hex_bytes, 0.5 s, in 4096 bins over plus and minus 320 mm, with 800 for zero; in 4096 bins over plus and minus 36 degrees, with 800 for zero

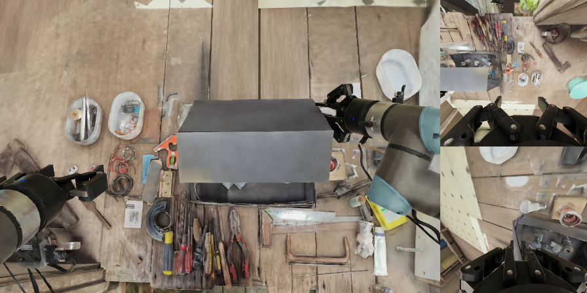R 179 827 299, -46 78 42, -2 47 -88, 22. L -306 591 114, 1 86 50, -100 0 2, 87. Camera 1029, -8 97 25, 100 9 0

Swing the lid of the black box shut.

8138B48319B180271DAE280080080080080080000B
